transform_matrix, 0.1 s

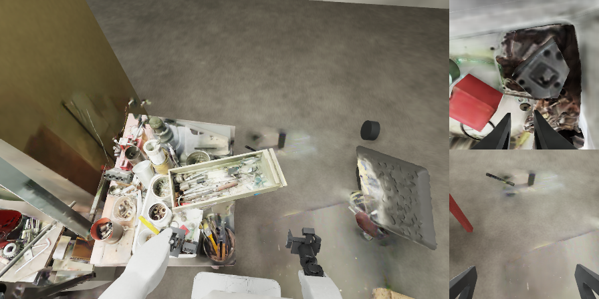R 368 -247 21, 81 -2 -59, 0 -100 4, 89. L 276 282 40, 11 3 -99, -98 15 -11, 20. Base. Head 6 59. Camera 155 64 1059, 51 5 -86, 10 -100 -1
right matrix: 0.587 0.003 0.809 0.368 0.031 -0.999 -0.019 -0.247 0.809 0.036 -0.587 0.021; gripper: 0.089
left matrix: -0.146 -0.983 0.112 0.276 -0.988 0.150 0.031 0.282 -0.048 -0.106 -0.993 0.040; gripper: 0.020
base: 0.000 0.000 0.000
head: 0.098 1.026

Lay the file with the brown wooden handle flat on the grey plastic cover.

right matrix: 0.586 0.003 0.810 0.368 0.031 -0.999 -0.019 -0.247 0.810 0.036 -0.586 0.021
left matrix: -0.144 -0.983 0.110 0.278 -0.988 0.149 0.034 0.278 -0.050 -0.104 -0.993 0.050
base: 0.000 0.000 -0.001
